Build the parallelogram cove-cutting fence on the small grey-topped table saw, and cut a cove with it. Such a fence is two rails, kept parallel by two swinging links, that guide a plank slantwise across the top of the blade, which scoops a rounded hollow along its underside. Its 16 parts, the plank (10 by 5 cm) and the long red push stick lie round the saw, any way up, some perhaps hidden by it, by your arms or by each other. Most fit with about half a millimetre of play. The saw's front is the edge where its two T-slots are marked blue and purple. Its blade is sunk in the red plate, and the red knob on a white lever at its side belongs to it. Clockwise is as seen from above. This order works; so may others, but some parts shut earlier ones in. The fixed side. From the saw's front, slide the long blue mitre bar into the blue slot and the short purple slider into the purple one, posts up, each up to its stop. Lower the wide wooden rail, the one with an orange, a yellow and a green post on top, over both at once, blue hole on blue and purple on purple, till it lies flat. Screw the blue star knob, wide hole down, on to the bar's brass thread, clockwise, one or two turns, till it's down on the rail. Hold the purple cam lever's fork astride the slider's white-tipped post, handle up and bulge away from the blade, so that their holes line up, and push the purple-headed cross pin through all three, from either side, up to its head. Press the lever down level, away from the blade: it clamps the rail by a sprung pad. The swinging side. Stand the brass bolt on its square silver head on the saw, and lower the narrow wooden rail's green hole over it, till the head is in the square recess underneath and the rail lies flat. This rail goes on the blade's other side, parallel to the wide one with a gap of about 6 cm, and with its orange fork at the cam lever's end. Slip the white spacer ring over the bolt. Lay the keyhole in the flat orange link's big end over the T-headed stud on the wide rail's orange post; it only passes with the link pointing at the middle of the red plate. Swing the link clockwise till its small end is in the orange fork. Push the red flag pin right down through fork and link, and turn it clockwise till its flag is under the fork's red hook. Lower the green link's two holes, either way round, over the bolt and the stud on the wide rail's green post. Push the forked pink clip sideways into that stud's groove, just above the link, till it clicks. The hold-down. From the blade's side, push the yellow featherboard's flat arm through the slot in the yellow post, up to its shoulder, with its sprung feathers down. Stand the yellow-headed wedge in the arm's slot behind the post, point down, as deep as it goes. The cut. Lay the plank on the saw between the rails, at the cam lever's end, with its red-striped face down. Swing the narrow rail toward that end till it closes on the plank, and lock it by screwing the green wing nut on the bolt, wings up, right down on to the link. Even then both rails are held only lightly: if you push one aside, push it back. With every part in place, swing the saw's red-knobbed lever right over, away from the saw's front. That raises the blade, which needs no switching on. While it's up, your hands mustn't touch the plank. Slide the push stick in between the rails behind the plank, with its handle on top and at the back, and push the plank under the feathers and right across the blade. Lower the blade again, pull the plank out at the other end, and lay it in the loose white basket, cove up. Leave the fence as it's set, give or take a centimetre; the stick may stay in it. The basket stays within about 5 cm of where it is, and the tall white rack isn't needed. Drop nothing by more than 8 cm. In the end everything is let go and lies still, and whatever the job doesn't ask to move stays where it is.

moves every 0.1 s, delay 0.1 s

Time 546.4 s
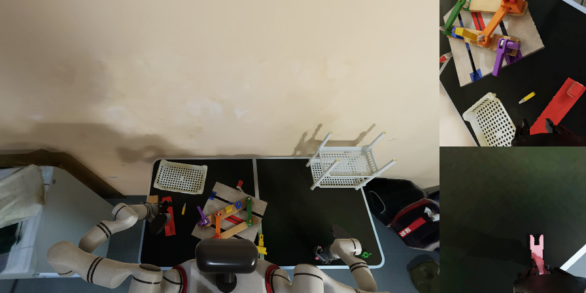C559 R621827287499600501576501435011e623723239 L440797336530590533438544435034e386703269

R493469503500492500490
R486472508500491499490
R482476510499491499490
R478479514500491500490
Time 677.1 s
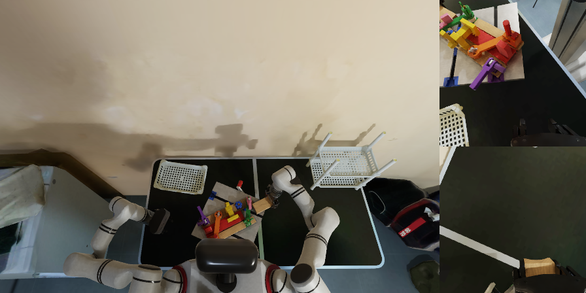C559 R565810350500600500544500410052e593731306 L441796316534594502457517411043e391726268

R502499501
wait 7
R502489501
R504478502
R502473503501497505490
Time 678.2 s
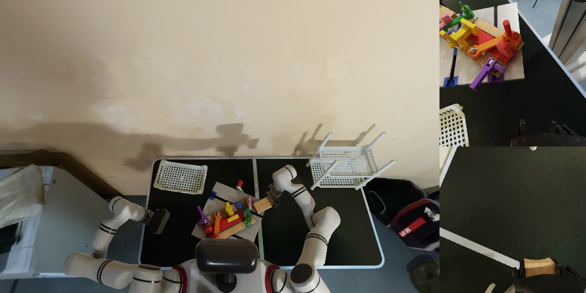C559 R566807350500600500543500410052e594730306 L441796316534594502457517411043e391726268

R500474503502496509490
R496476501503496514490 L502497500502501494500
R491476499503495517490 L504494501504503487500
R484477499503495518490 L508489501504503484500
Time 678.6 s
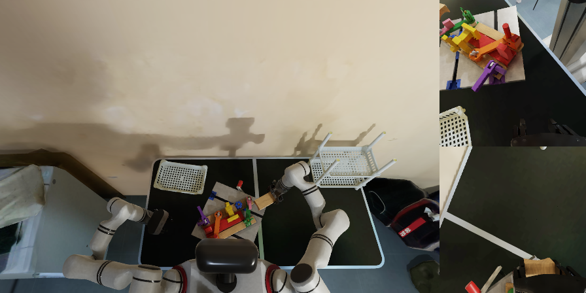C559 R565796351485599502549509413052e600726304 L442796316539592503455522413043e391727266

R479477499504495517490 L513484503505503483500
R474478499504495517490 L518478504506503483506
R472479498504495517490 L519475504505503483506
R470480498504496516490 L520473505505503484508
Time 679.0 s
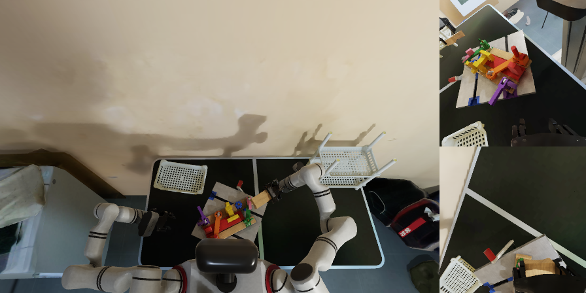C559 R556787350461592505551526418052e604727300 L447788318559580508458539418047e392730260

R469481498504496515490 L521473506505502486505
R467482498505496515490 L522473505506503487505
R467483497505496514490 L522473505506503487500
R466484496504496514490 L522474505505502487505
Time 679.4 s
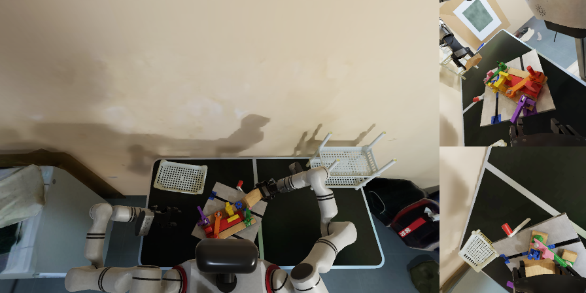C559 R544779350443582507548541422052e604731297 L456778320574567511463554424054e393733260

R466484497504496514490 L522474505505502488500e509515503
R466484497505496515490 L523474506506502488506e511516503
R465484497506497515490 L524474506506502488500
R465485497505497515490 L525475506506502487500
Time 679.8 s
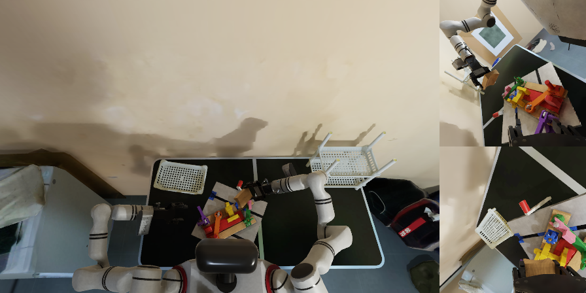C559 R531773348428568508543554428052e602736295 L464767323584552514471565430060e396738261

R465485497505497515490 L526475506507501487500
R465485497506497516490 L526477506507501487500
R465485497507497517490 L527478506507501487500
R467485497507498518490 L529480507507501486500
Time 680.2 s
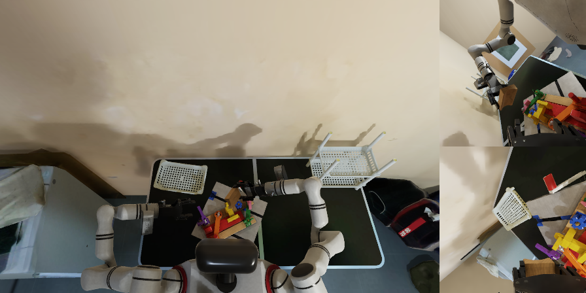C559 R518767347415551510534568435052e598744292 L474758326592535517482576437061e401743262

R472487497506498517490 L528483506508501486500e526525502
R482492498503499512490 L518490503505500490500e521519501
R487494499503500510490 L515495502504500492500
R489494500504500511490 L515497503504500492500
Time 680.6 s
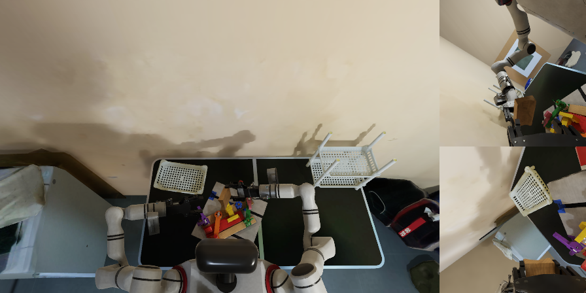C559 R508763346406533510521578442052e592751288 L484753328596519519494584446061e409751263

R489495499503499510490 L516497503503500492500
R491495499503499508490 L513497502503500494500
R494495499503500507490 L510499502502500497500
R496497499502500507490 L508500502
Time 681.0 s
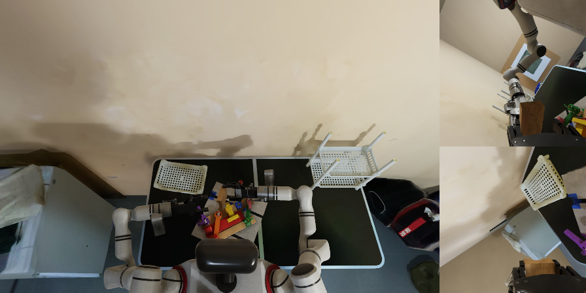C559 R505762346403521511512583446052e588754286 L489752329598509519502586450061e414755263

R497498500502500507490 L507500501
R497497499501500506490 L508500500
R497497499501500506490 L508500501
R497497499502499505490 L507500501
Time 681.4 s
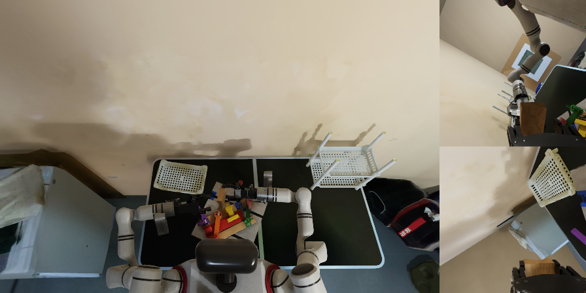C559 R504762346401513511505586449052e586755285 L492752330598509520502587450061e416756263

R498498499501499503490 L504500500
R498497499 L502499499
R499498499
R499498499
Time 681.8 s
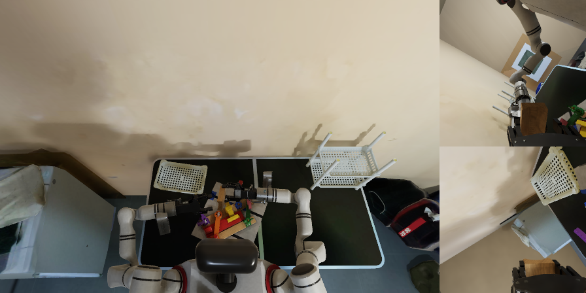C559 R504762346401510511503586449052e585755285 L493752330598509519502587450061e416756263

R499497499
R499497499
R499498499
R499498499
R499498499
R499498499
R499498499
R499498499
R499498499
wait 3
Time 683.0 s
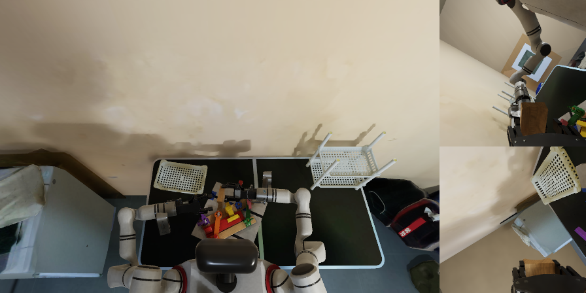C559 R504761345401509511503586450052e585756285 L493752330598509519502587450061e417756263

hold
L507502501
L513503502
L511502501
L509500502
L510501502
